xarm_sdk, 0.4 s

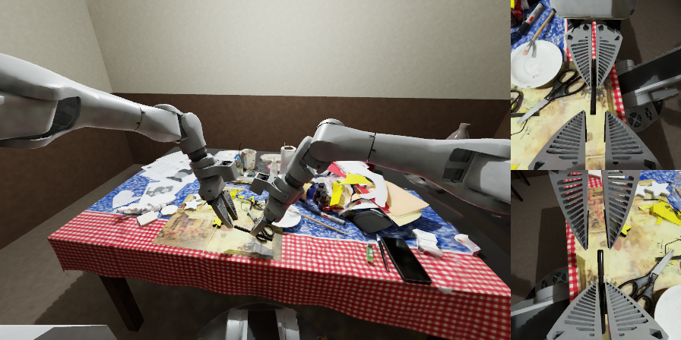R 280 22 65, 13 44 -89, 95 -30 -1, 8. L 300 98 95, -11 -36 -93, -96 29 0, 32. Base. Camera -243 23 566, 89 -1 -46, -1 -100 0
right.set_servo_cartesian([279.8, 22.2, 65.4, -179.2, -27.6, 72.3])
right.set_gripper_position(58)
left.set_servo_cartesian([299.6, 98.3, 94.7, 179.7, -22.3, -106.6])
left.set_gripper_position(228)
base.move(0.0, 0.0, 0.0)

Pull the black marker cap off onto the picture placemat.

right.set_servo_cartesian([279.6, 27.1, 68.6, -179.5, -27.9, 72.8])
right.set_gripper_position(22)
left.set_servo_cartesian([299.5, 96.8, 95.1, 179.8, -22.4, -106.6])
left.set_gripper_position(223)
base.move(0.0, -0.1, 0.0)
